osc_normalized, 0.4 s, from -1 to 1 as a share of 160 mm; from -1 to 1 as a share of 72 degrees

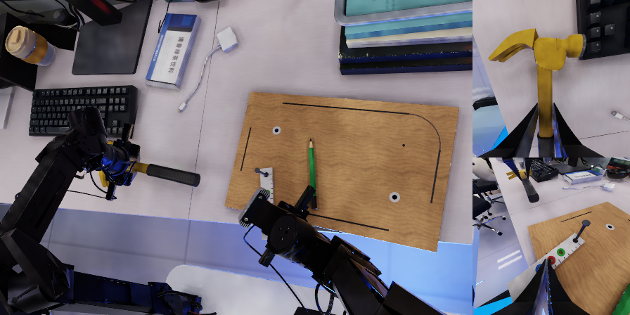R 221 138 35, 40 75 -52, 88 -47 0, 0. L 287 473 50, 6 23 -97, 99 -13 4, 23. Camera 156 -177 830, 18 44 -88, 14 -90 -42

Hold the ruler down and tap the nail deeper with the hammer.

[0.000, 0.000, 0.000, 0.000, 0.000, 0.000, 1.00, 0.023, -0.150, 0.170, 0.022, -0.108, -0.326, 1.00]
